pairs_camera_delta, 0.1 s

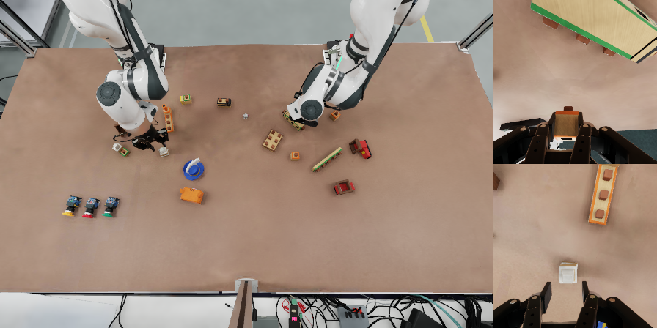R -372 -75 941, 2 35 94, 92 -37 12, 46. L 291 -311 1022, 23 -40 89, -95 -30 11, 32. Camera 928, -2 -33 -94

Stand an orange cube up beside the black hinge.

R: position x=+0 y=+0 z=+0 rotation rx=+0.1 ry=+0.0 rz=+0.0 grip=-1 | L: position x=+5 y=-7 z=-6 rotation rx=-0.1 ry=+0.4 rz=-0.8 grip=-31
